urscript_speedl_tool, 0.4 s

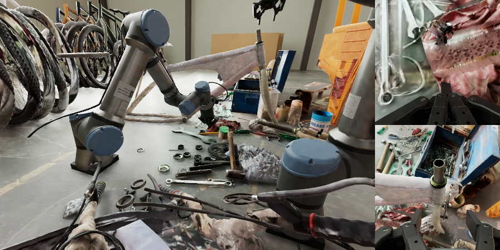R 380 -121 1039, 21 75 63, 97 -23 -5, 63. L 140 455 1087, 22 89 41, 88 0 -47, 0. Camera 477, 0 38 93, 100 0 0

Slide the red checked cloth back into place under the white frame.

speedl(in_tool([0.000, 0.000, 0.000, 0.00, 0.00, 0.00]), a=5) # right
rq_move(71) # right
speedl(in_tool([0.017, 0.033, 0.009, 0.00, 0.00, 0.00]), a=5) # left
rq_move(255) # left
